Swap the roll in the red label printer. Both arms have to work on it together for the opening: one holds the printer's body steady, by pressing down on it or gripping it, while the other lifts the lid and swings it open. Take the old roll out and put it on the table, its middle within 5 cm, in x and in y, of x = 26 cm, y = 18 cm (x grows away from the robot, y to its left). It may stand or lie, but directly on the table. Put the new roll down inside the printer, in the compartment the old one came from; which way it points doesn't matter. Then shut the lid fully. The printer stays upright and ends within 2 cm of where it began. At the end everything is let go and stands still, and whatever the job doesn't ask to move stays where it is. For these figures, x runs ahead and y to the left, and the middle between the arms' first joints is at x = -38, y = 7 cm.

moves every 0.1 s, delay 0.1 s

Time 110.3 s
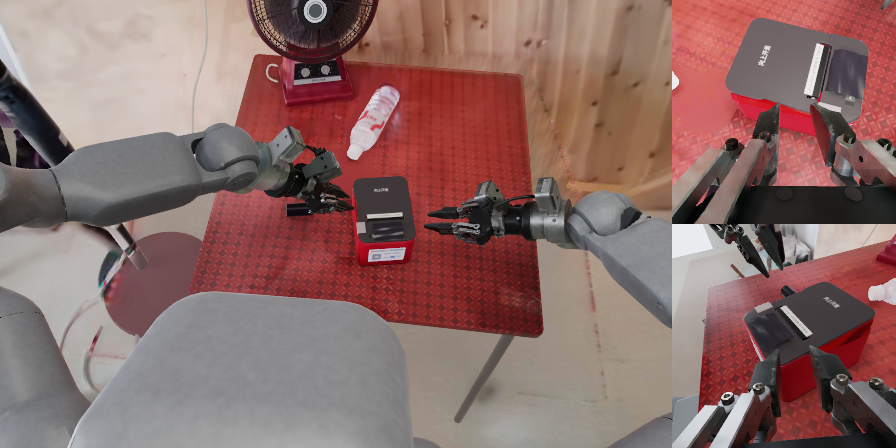C559 R548715386417548529533501594033e625636285 L508716394565573522533499406032e392628328

R534479507501501499540 L471477498501500500540
R526483506501501499537 L478481499500500500538
R514489504501501500522 L489490499500500500523
R506495502501501500510 L497494502501500499510
R501498501 L501498500
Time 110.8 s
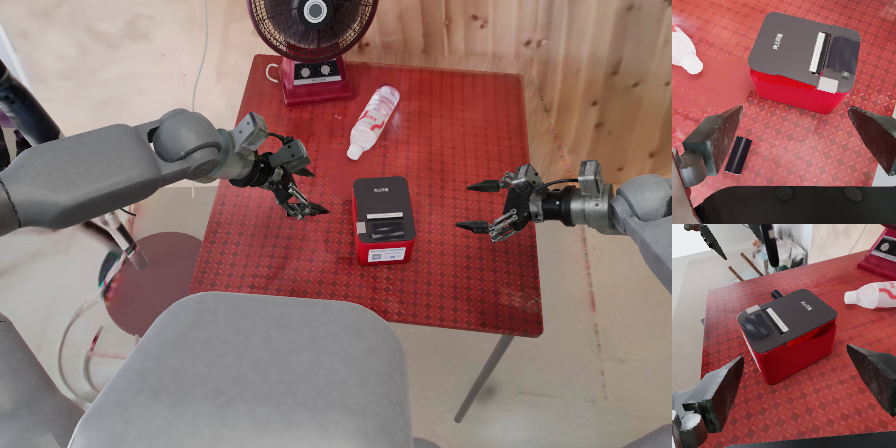C559 R560708388417548530534500594087e627634282 L497709393564573522534499406087e383624320

L500498501
hold
L500498501
hold
hold
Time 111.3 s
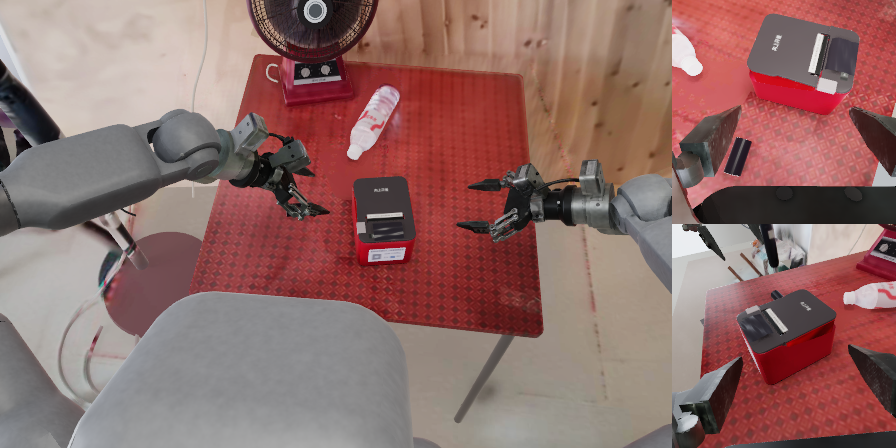C559 R560707388417548530534500594088e627634282 L497708393565573522533499406088e383624320

hold
hold
hold
hold
hold
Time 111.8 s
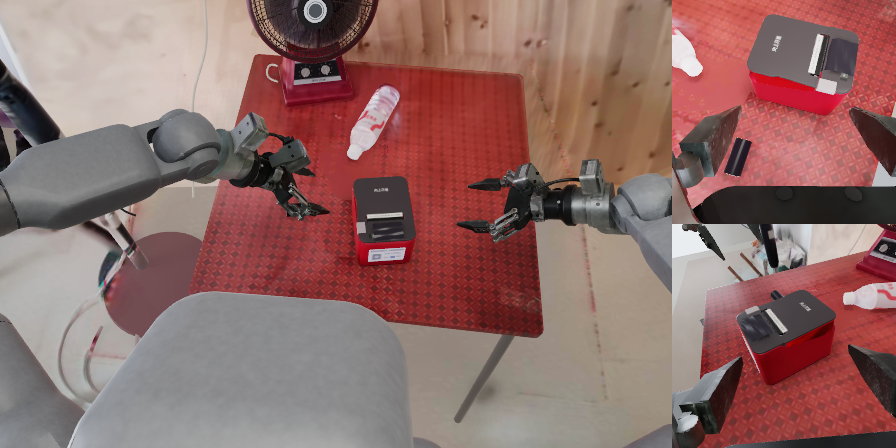C559 R560707388417548530534500594088e627634282 L497708393565573522533499406088e383624320

hold
hold
hold
hold
hold
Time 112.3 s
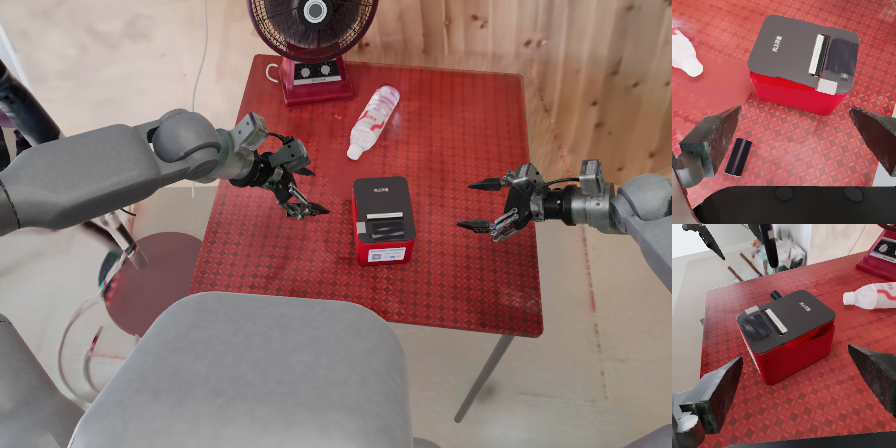C559 R560707388417548530534500594088e627634282 L497708393565573522533499406088e383624320

hold
hold
hold
hold
hold
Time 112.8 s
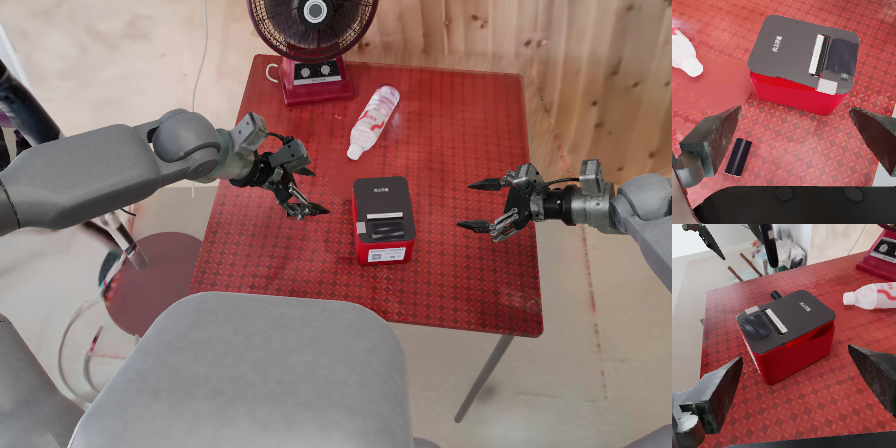C559 R560707388417548530534500594088e627634282 L497708393565573522533499406088e383624320

done
